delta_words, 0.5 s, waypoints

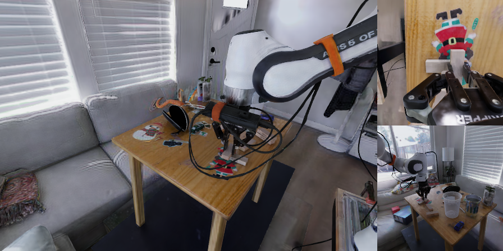R 143 370 486, 0 100 -2, -84 1 54, 24. Camera 404, 1 50 86, 100 -2 0

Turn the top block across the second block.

R away 3 tipaway 1 cw 1 close 24
